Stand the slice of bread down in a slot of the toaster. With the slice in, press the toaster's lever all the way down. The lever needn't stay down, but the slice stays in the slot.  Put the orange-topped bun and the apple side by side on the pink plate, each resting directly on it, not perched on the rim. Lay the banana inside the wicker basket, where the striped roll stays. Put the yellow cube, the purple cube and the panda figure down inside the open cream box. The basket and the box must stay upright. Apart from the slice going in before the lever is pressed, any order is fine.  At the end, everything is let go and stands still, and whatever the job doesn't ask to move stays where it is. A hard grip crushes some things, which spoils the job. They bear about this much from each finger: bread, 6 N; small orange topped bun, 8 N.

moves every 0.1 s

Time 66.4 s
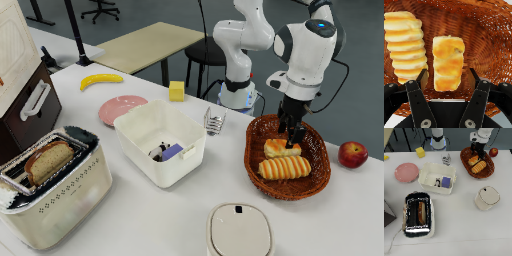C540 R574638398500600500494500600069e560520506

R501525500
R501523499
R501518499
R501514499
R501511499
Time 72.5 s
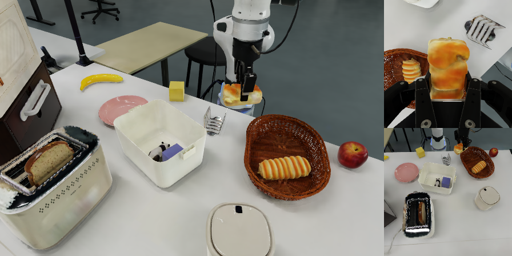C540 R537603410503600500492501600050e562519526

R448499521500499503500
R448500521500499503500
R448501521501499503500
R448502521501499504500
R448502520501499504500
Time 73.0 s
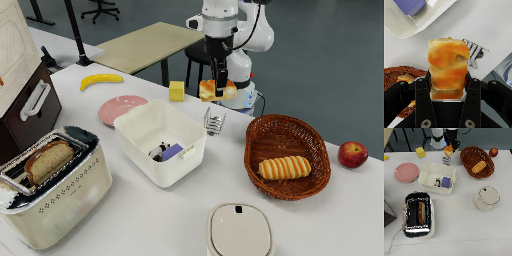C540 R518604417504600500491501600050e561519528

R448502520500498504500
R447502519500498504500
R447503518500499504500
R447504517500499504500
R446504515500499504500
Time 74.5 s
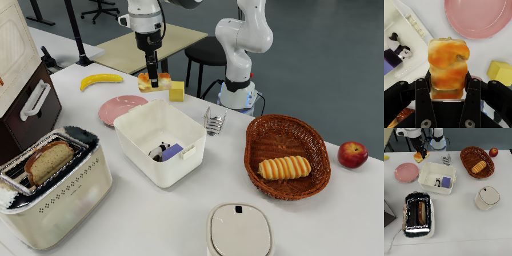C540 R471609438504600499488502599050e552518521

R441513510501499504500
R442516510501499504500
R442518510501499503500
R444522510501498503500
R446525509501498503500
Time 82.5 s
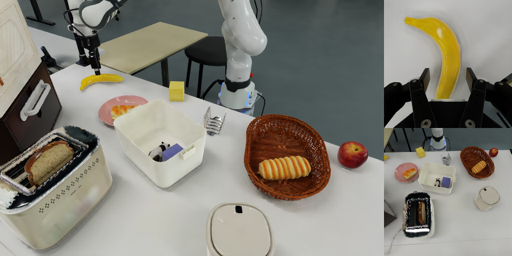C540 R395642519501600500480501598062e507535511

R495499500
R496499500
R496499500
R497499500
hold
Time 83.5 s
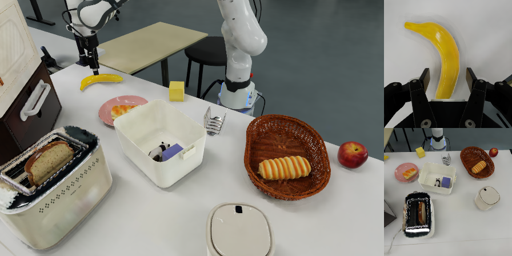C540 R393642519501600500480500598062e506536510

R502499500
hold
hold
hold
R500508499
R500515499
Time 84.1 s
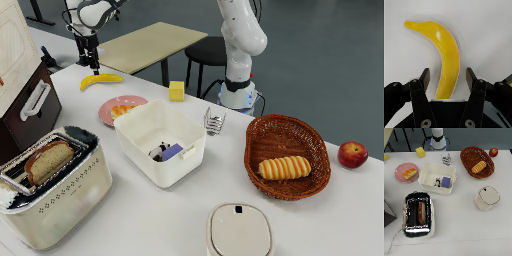C540 R393642519501600500480501598062e506536510

R500516499
R499519500
R498518500
R497515500
R496513500500499503500
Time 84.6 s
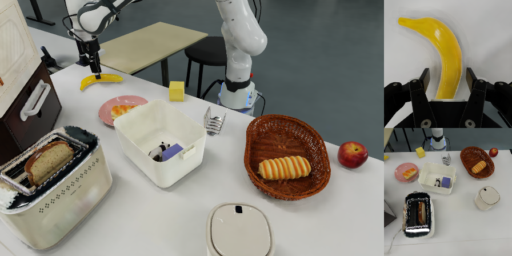C540 R394648519504600500480501598062e504538509

R496512500500499503500
R497510499500499503500
R497509499500500503500
R497509499500500503500
R498509499500500503500
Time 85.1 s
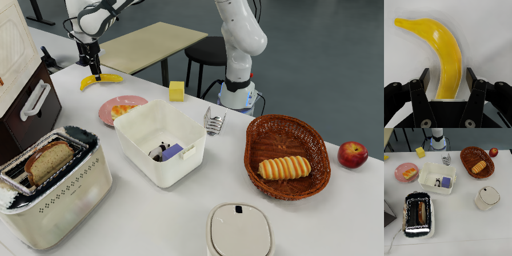C540 R394650519504600500480501598062e503539509

R498509499500500503500
R498508499500500503500
R498508499500500503500
R499507498500500503500
R499507498500500503500
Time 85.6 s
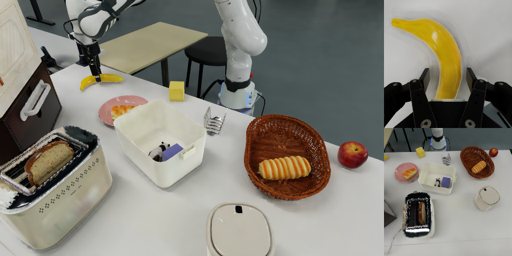C540 R394651520503600500480500598062e502539509

R499506498499500503500
R499506498499500503500
R499505499500500503460
R498506499500499503460
R500505499500499502460
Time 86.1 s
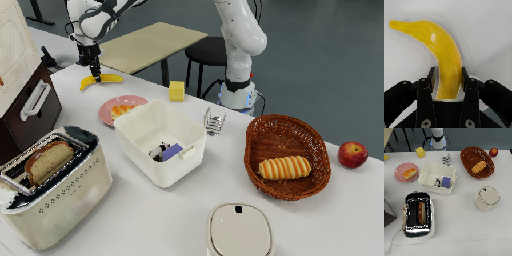C540 R393652519502600500480500598044e502539509

R501503499500499501460
R501501500500500501469
R501501500500500501469
R501501500500500501469
R502501500
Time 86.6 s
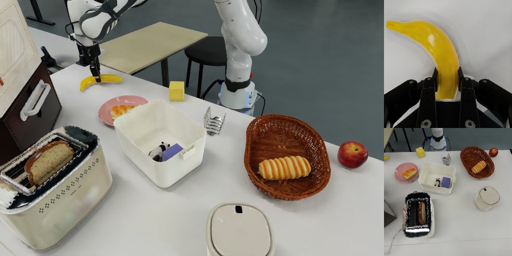C540 R393652519501600500480500598032e502539509

R502501500
R502501500
R502501500
R502501500
R502501500
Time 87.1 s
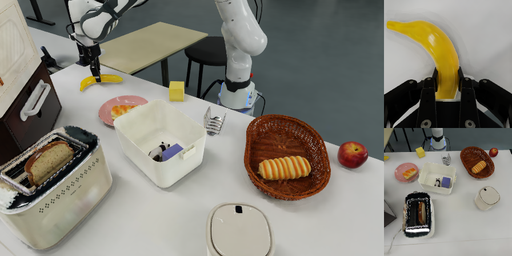C540 R393652519500600500480500598032e503539509

R502501500
R502501500
R502489500
R502477500
R502459500
R502442501
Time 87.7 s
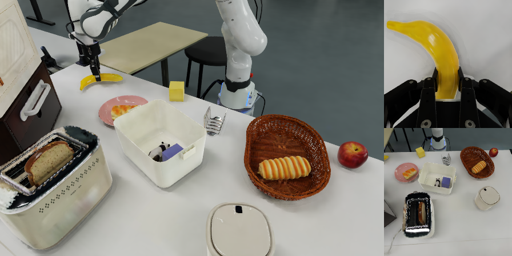C540 R393649519500600500478500598032e505537510

R509427496
R516420492500503499490
R531426483500504499490
R542434476500504499490
R548451474500504499490
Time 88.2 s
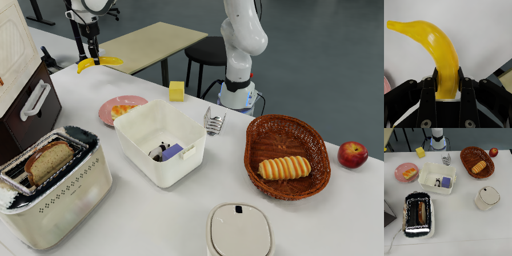C540 R400626512500600500478500598032e516529513

R550464475500504499490
R549473479500504499490
R549478480500505498490
R548481480500505498490
R547482479500504499490
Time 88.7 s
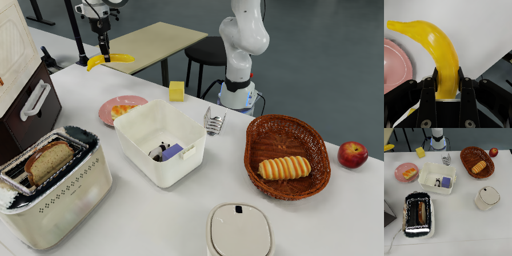C540 R415619502500600500480500598032e531522517

R547483479500504499490
R548484478500504499490
R547485479500504499490
R547487479500504500490
R547488479500504500490
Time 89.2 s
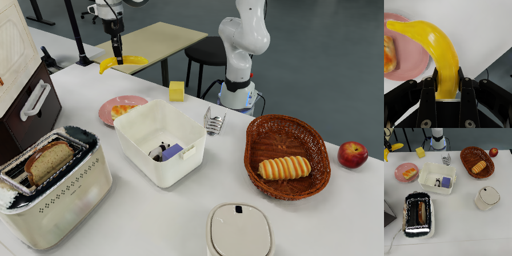C540 R431617491500600501481500598032e543519522

R546489480499504500490
R545490479499505500490
R544490480499505500490
R543491480499505500490
R543491479500504500490
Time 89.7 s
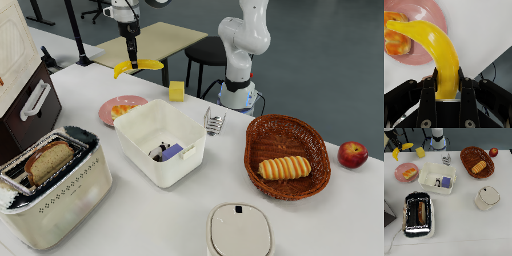C540 R447616481500600500483500599032e554518527

R543491479500504500490
R542491479500504499490
R543491479499504499490
R543490479499504499490
R543490479499505499490
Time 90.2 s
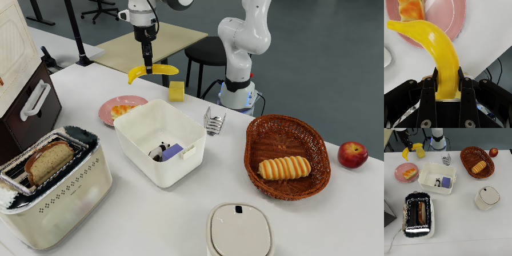C540 R462616471499600501483499599032e562519531

R544490478499505498490
R545490477499505498490
R545490476498505497490
R546490475498505497490
R546490474497505497490
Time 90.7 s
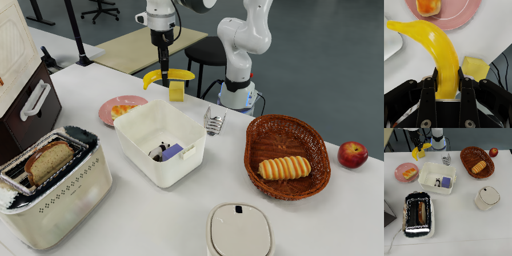C540 R477616462498600502485498599032e569520534

R545489474497504497490
R546489475498504497490
R546489475498504497490
R546489474498505497490
R546489474498505496490
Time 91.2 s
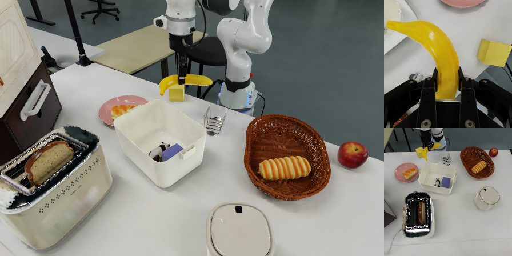C540 R491615453497600501486498599032e574522537

R546489474498505496490
R545489474498504496490
R545489474498504496490
R546489473499504496490
R546488473499504496490
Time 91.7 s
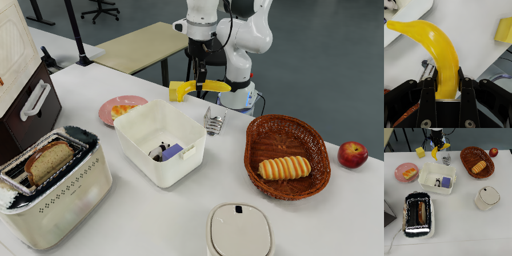C540 R508615442497600501488499599032e576523538

R547488473499504496490
R547487472499504496490
R546485471499504496490
R545485470498505496490
R546485468499505495490
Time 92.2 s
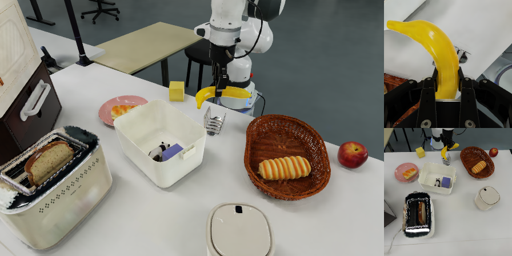C540 R523616433496600501490499599032e577523538

R545486468499504495490
R546489466499504495490
R546491465500504494490
R546492464500504494490
R546494462500504494490
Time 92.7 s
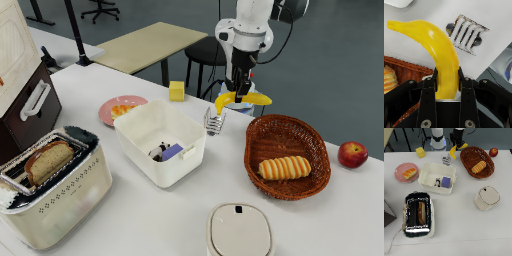C540 R539616424495600501491499600032e577522536

R546496461499504494490
R546498460499504494490
R546502460499504494490
R546504460499504494490
R545506461499504494490
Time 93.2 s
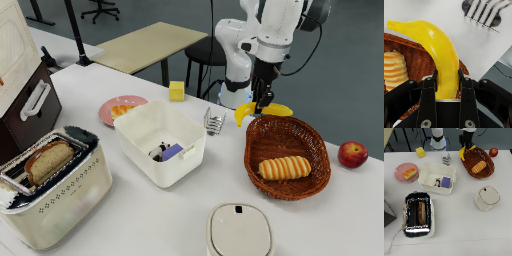C540 R552619416495600501492499600032e575521530

R543512463499504494490
R540517464499504494490
R537521466500504495490
R529527470500504495490
R522532473500504496490
